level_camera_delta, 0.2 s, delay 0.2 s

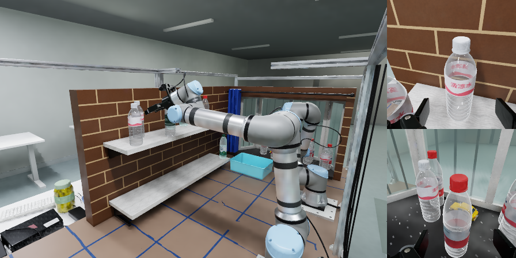R 780 554 1807, 21 42 88, 97 0 -23, 87. L -239 157 1099, -84 42 35, 39 0 92, 88. Camera 774, 0 22 97, 100 0 0

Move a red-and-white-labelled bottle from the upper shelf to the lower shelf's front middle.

R484455432500500500499 L500500500
